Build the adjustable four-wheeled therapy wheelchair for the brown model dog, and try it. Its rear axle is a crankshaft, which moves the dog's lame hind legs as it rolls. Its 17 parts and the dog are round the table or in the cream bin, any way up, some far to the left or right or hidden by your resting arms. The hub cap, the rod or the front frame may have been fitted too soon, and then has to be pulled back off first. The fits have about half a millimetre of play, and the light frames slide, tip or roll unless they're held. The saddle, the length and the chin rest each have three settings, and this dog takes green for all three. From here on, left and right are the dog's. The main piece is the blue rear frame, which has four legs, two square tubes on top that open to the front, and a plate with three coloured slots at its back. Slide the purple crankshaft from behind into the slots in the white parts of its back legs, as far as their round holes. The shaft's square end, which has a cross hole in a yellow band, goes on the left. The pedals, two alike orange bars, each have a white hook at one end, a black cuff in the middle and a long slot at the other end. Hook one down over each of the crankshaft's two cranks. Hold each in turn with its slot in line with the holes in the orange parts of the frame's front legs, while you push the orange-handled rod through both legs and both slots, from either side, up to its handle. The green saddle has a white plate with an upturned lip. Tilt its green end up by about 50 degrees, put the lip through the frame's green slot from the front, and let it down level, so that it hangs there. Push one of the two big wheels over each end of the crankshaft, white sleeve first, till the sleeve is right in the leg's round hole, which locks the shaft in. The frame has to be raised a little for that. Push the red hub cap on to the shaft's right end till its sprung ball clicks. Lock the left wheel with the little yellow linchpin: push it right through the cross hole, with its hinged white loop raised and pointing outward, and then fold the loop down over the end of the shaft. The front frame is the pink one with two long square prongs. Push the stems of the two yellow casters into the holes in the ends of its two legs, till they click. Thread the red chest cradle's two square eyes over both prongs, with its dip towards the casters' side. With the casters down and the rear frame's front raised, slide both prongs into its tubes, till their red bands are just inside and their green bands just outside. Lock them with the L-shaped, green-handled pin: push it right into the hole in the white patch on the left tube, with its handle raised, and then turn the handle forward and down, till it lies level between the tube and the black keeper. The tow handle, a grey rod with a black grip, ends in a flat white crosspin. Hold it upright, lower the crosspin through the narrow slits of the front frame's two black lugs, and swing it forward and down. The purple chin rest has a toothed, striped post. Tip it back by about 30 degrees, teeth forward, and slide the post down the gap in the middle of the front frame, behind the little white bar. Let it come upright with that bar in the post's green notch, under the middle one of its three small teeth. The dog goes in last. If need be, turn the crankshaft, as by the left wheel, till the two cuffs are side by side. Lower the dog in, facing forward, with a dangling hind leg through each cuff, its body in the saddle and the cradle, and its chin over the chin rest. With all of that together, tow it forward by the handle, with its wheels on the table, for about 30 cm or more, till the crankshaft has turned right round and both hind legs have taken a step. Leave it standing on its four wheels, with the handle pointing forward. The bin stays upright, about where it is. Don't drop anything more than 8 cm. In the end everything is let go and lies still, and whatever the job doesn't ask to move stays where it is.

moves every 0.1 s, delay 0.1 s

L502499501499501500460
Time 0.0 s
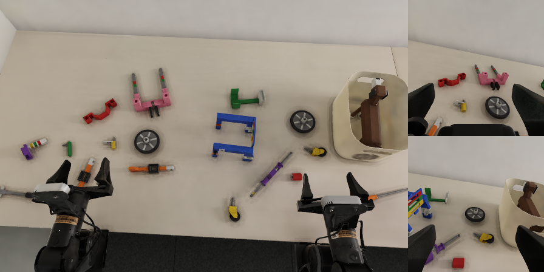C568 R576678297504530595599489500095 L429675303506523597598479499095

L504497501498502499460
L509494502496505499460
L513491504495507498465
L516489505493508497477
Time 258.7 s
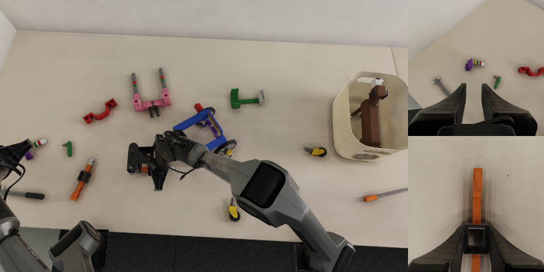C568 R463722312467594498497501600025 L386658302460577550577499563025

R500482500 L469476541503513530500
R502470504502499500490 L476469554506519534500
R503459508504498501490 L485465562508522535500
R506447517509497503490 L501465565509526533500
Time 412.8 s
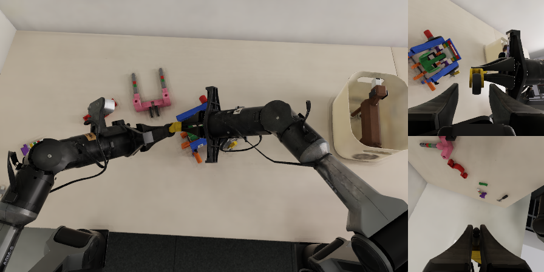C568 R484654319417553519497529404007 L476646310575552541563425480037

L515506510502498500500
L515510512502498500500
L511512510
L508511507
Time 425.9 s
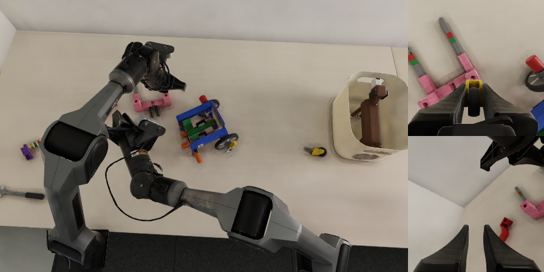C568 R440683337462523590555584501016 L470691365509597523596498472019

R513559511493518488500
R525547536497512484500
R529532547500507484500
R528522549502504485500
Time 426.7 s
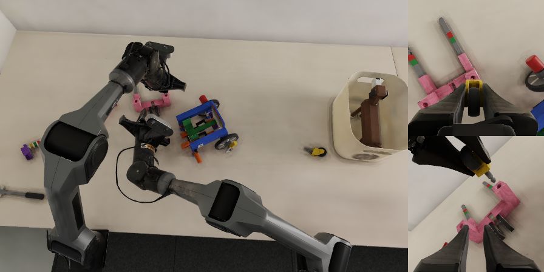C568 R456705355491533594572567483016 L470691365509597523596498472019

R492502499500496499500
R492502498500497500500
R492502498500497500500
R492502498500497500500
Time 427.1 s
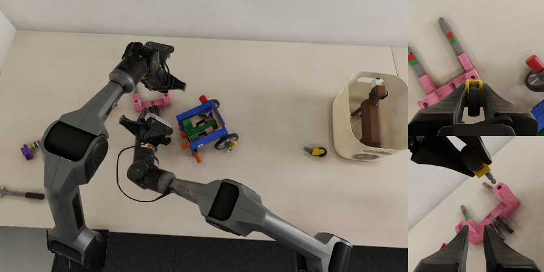C568 R456705355491533594573567484016 L470691365509597523596498472019

R493502498500497500500
R494501498
R496500499
hold
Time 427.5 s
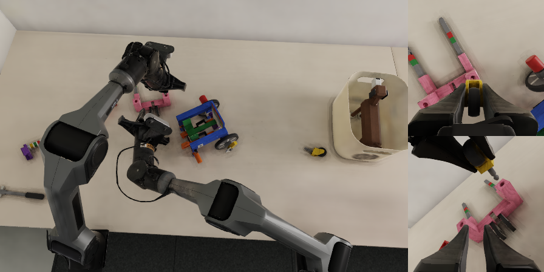C568 R454705355489533594573567485016 L470691365509597523596498472019

hold
hold
hold
L500502502502500499490
L500505503504500499490
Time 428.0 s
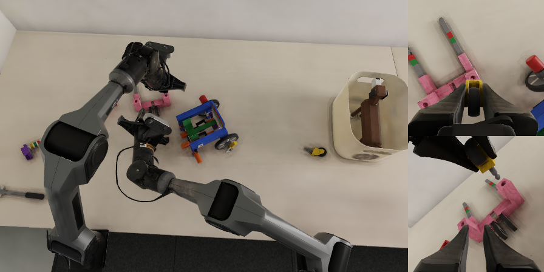C568 R454705355489533594573567486016 L470691365509597523596498472019

L500506503506500499490
L501506504507500499490
L501503503505500499490
L502501503
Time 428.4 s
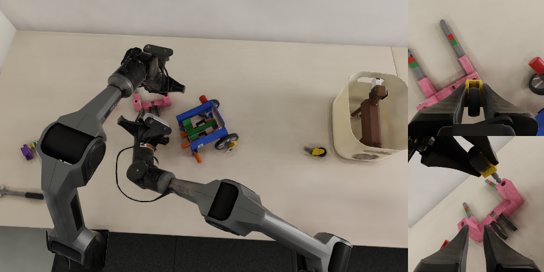C568 R454705355489533594573567486016 L469694366510595529596499472019

L502499501
L502499501
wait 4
L502500500501500500490
hold
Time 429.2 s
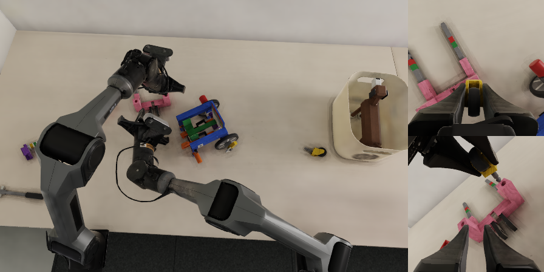C568 R454705355489533594573567486016 L469694367510595530596498473019

hold
hold
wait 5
L500501500
L500503501
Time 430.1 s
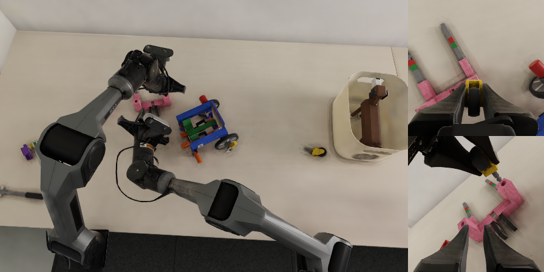C568 R454705355489533594573567486016 L470694366510595531596499473019

L500504501
L500506500
L500508500
L500508500
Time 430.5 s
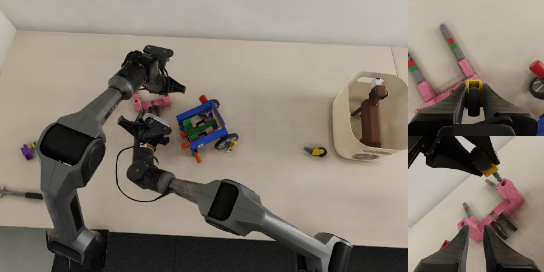C568 R454705355489533594573567486016 L470695367510594531596499473019

L500509500
L500510500
L500511500
L500512500
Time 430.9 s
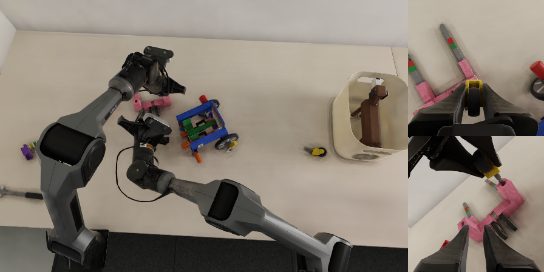C568 R454705355489533594573567486016 L470695367511594532596498473019

L500513499
L500500500500500500490
hold
hold
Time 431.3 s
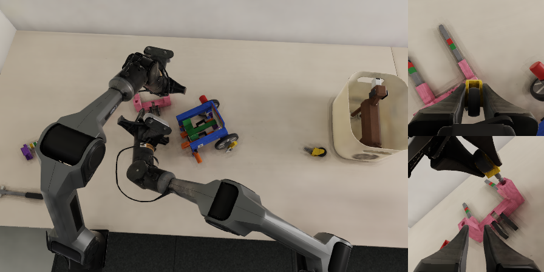C568 R454705355489533594573567486016 L470695367511594532596498473019

hold
hold
L500500499498499501490
hold
L500498499498498501490
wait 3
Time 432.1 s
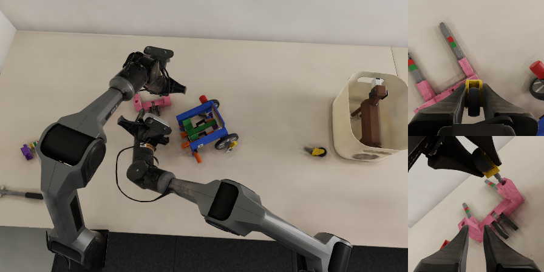C568 R454705355489533594573567486016 L470695366510595531597499474019

hold
hold
hold
hold
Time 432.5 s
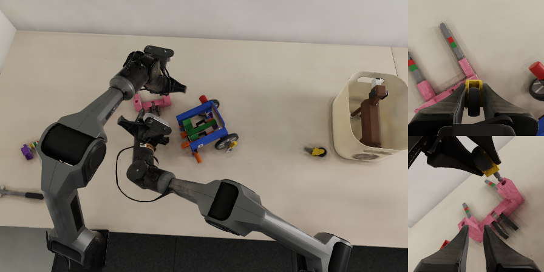C568 R454705355489533594573567486016 L470694367509595531597499474019

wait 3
L500502500
L500503500
L500505500
L500506500
L500507500
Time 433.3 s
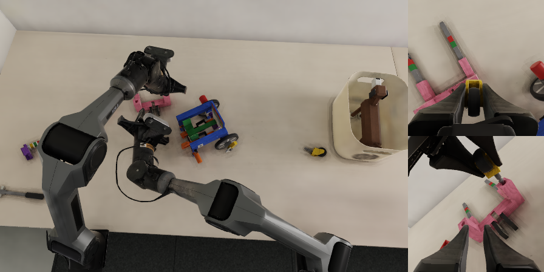C568 R454705355489533594573567486016 L470695367509595531597499474019

L500508500
L500509500
L500511499
L499513499
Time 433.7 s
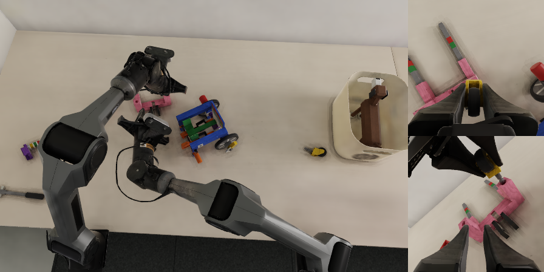C568 R454705355489533594573567486016 L470695367509594531597499474019

L500500500
hold
hold
hold
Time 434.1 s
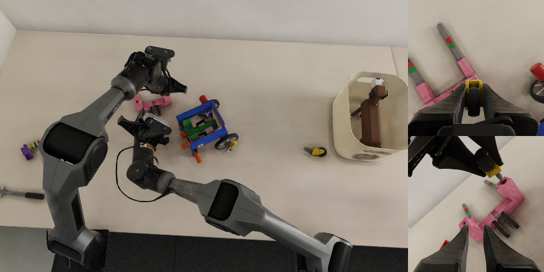C568 R454705355489533594573567486016 L470695367509595531597499474019

hold
L500500500501499500490
L500499499501498500490
L500498499
L500497499501497500490
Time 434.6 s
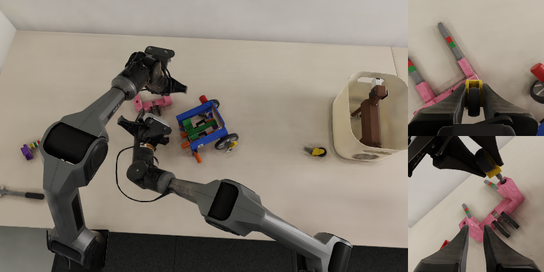C568 R454705355489533594573567486016 L470695367509595531597499476019

L499497499
L499497499
L499497499
L499497499
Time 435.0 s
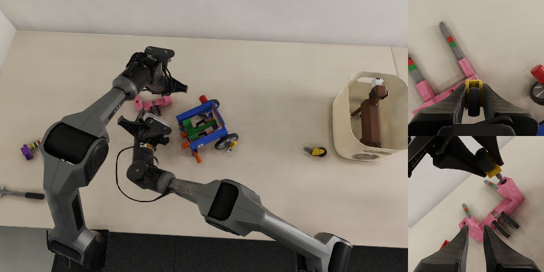C568 R454705355489533594573567486016 L471695367508595532597499478019

L500497498
L499498498
L500498499
hold
hold
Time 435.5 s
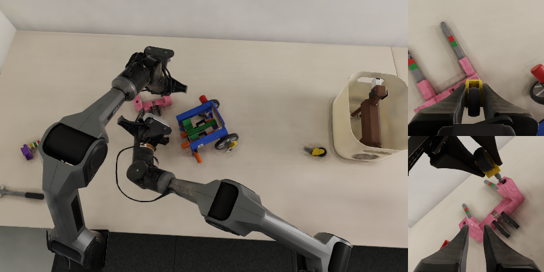C568 R454705355489533594573567486016 L470695367508594532597500478019

hold
L500501500
L501503500
L501505501
L501505502
L501506502
L500508501
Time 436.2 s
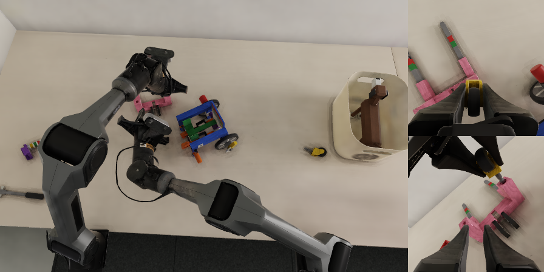C568 R454705355489533594573567486016 L470695367508594533597499478019

L500510501499500499490
L500511501
L501511501
L501513500
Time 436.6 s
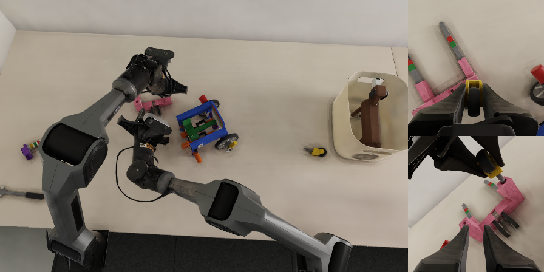C568 R454705355489533594573567486016 L471696367508594533597499478019

L501513500
L501512501
L500510500
L500508500
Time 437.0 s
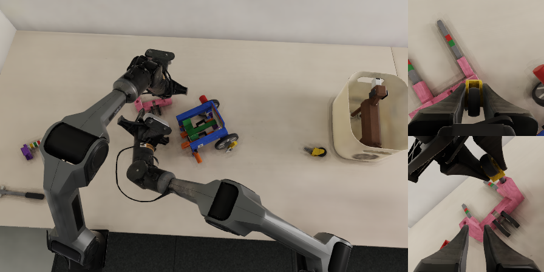C568 R454705355489533594573567486016 L471698367508594533597499478019

L500507500
L501507500
L501506501
L501505500
L500503500
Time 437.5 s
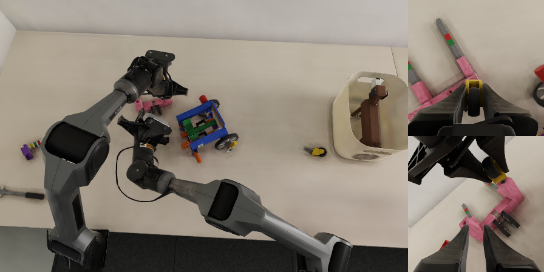C568 R454705355489533594573567486016 L471699367508594532597499478019

hold
hold
L500504499500505500490
L499507498499510500490
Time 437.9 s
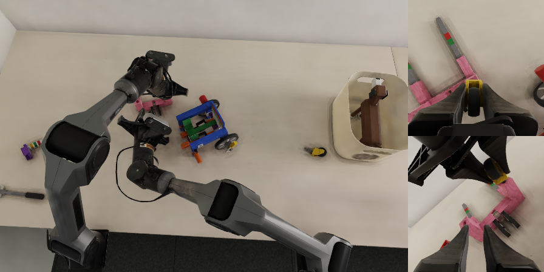C568 R454705355489533594573567486016 L471699367509594532597499477019

L498510498498513501490
L498511497498514501490
L498510496498511501490
L498512495497503501490
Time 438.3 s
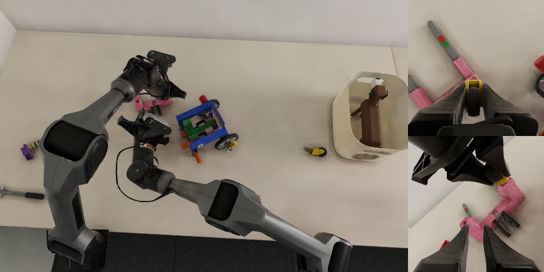C568 R454705355489533594573567486016 L470700367514594530593498463019

L497515494497497502490
L497514494497495502490
L497514495497491502490
L497514495497489502490
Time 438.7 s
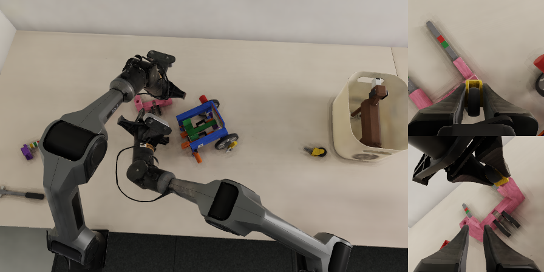C568 R454705355489533594573567486016 L470700367513594530594498467019

L497514495497489502490
L497514494497491502490
L497513495497494502490
L497513495497497502490
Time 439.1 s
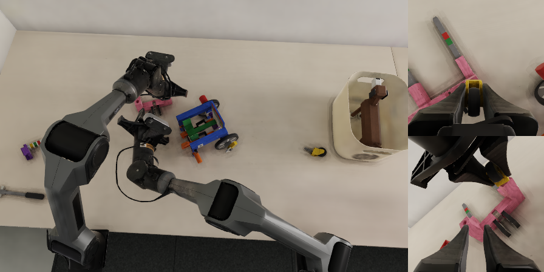C568 R454705355489533594573567486016 L471700367510594532597497477019

L497514495497499502490
L497513495497500503490
L497513495497500503490
L497514495497500503490
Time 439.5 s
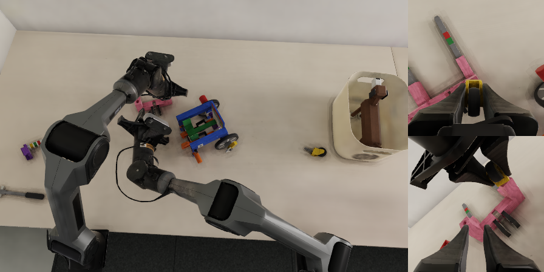C568 R454705355489533594573567486016 L471700367510594532597497477019

L497514495497500502490
L497513495497500502490
L497515494496495502490
L497516493496490503490
L498517493496486502490
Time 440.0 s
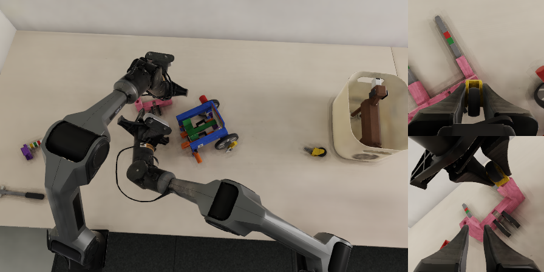C568 R454705355489533594573567486016 L471700367509594532598497481019

L497518492495484503490
L497519492495492503490
L496520492495499503490
L496519492495507503490
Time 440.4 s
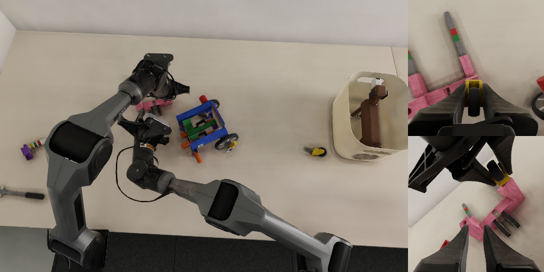C568 R454705355489533594573567486016 L471701366505594533600498492019

L495519492495512503490
L496519492495512502490
L496519492495510502490
L496519492495506502490
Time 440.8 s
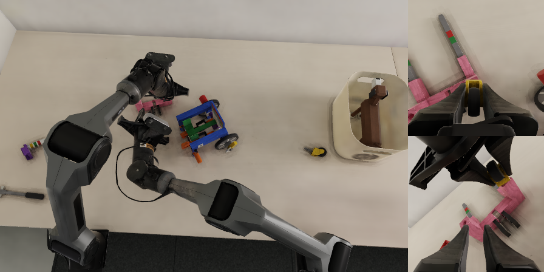C568 R454705355489533594573567486016 L471701367508594532598499480019

L496519492495503502490
L496519492495501502490
L496519492495501502490
L496519492495501502490
